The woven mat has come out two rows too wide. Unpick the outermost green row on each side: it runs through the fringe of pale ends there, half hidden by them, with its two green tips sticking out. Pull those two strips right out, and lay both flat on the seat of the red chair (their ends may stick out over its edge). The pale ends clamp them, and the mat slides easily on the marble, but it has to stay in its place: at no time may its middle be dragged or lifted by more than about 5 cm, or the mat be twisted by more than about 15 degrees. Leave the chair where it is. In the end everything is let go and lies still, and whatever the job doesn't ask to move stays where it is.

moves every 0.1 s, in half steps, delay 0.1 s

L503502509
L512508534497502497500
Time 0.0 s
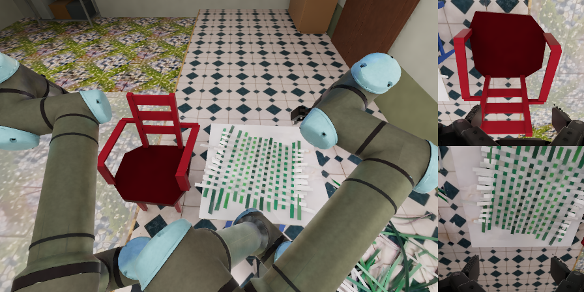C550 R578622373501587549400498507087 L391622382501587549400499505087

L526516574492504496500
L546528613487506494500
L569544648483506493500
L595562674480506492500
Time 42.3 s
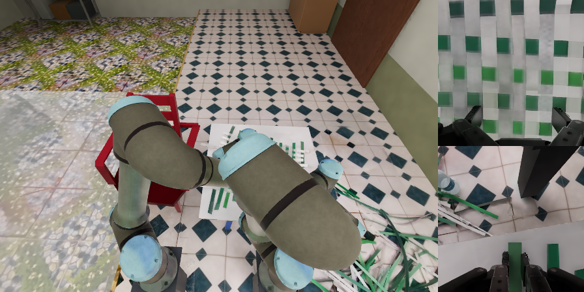C550 R595725332497599487403500525016 L531728383500600500525500597087

R510500499 L497502499
R510500499 L497502499
R508500499 L497502499
R508500499 L497502499
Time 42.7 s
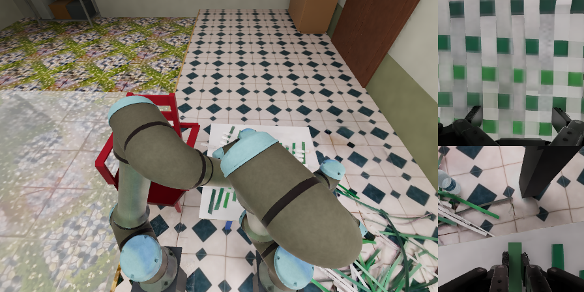C550 R596725332497599487403500525016 L531728383500600500525500597087

R506498500 L497502499
R508498497 L497502499
R506498500 L497502499
R508500499 L497502499
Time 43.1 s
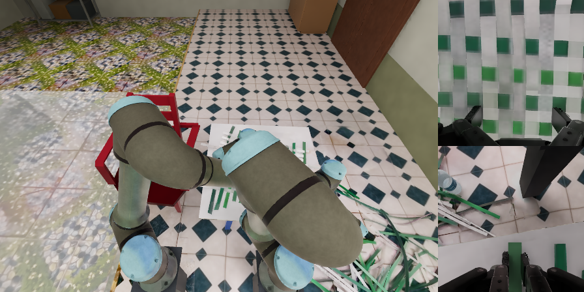C550 R597725332497599487403500525016 L531728383500600500525500597087

R506500500 L497502499
R508500497 L497502499
R508498497 L497502499
R508498499 L497502499
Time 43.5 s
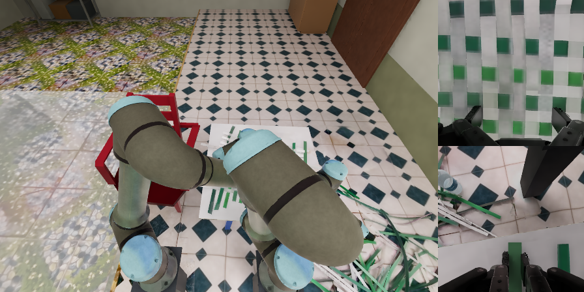C550 R598725331496599487403500525016 L531728383500600500525500597087

R506500500 L497502499
L497502499
L497502499
L497502499
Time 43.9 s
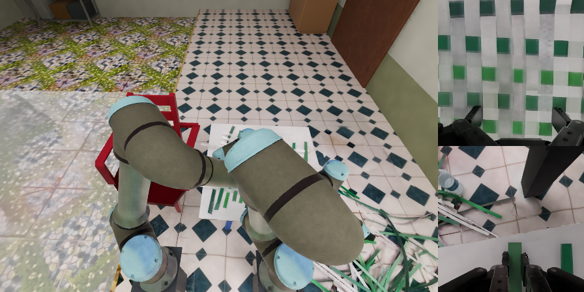C550 R599725331497599487403500525016 L531728383500600500525500597087

L497502499
L497502499
L497502499
L497502499
L497502499
L497502499
L497502499
L497502499
L497502499
L497502499
R512498498 L497502499
R523498494 L497502499
R533498493 L497502499
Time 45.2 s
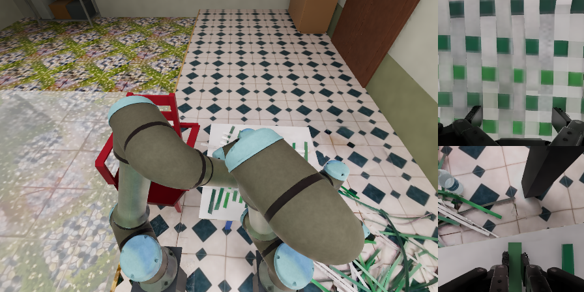C550 R600725331497599487403500525016 L531728383500600500525500597087

R533500493 L497502499
R533498493 L497502499
R533498493 L497502499
R533498493 L497502499
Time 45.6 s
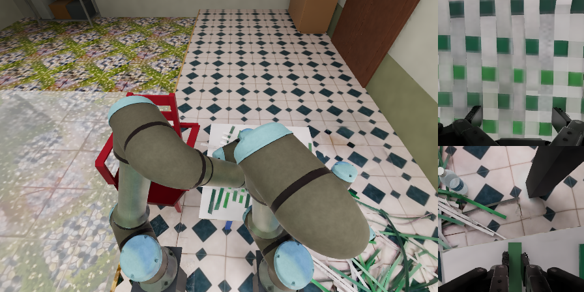C550 R606725329497599487403500525016 L531728383500600500525500597087

R532498493 L497502499
R521498495 L497502499
R514488497 L497490499
R510476499 L497478499
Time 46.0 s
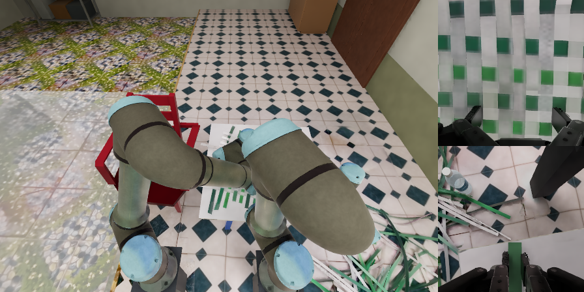C550 R610725328497599487403500525016 L531728383500600500525500597087

R512466498 L497468499
R512466498 L503464501
R512468498 L503464501
R512466498 L503462501
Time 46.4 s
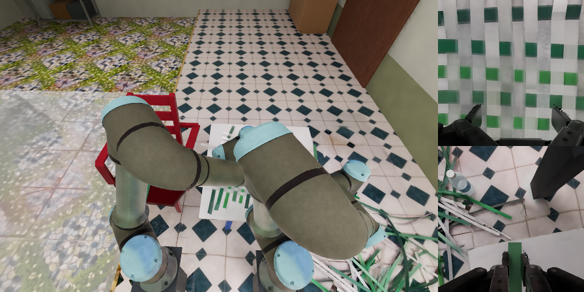C550 R612719328496599487403500525016 L530723382499600500525501597087

R512466498 L503462501
R510472499 L503470501
R506486500 L503482501
R503494501 L503492501
